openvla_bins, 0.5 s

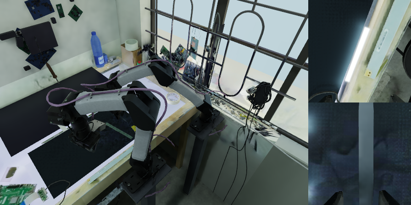R -193 76 1136, 0 73 68, 65 -52 56, 26. L -265 185 822, 0 73 68, 90 29 -32, 39. Camera 856, 0 -73 -69

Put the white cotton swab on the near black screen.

129 109 115 130 131 130 73 128 128 128 128 128 128 111
